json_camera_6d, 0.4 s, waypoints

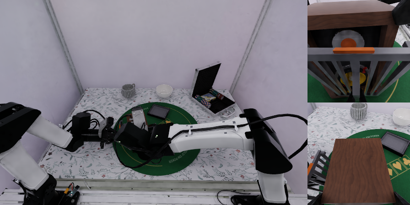R -63 116 614, -22 -16 96, 97 -17 19, 86. L -154 160 687, 96 9 27, 15 65 -74, 5. Camera 655, 0 -76 -65
{"right": {"position": [-0.063, 0.116, 0.614], "rotation": [-0.133, -0.973, -0.190, 0.966, -0.170, 0.194], "gripper": 0.086}, "left": {"position": [-0.154, 0.160, 0.687], "rotation": [0.243, -0.751, -0.614, 0.148, 0.654, -0.742], "gripper": 0.005}}

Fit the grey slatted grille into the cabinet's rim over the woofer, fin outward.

{"right": {"position": [-0.063, 0.116, 0.614], "rotation": [-0.133, -0.973, -0.190, 0.966, -0.170, 0.194], "gripper": 0.072}, "left": {"position": [-0.153, 0.157, 0.688], "rotation": [0.239, -0.746, -0.621, 0.149, 0.660, -0.736], "gripper": 0.000}}
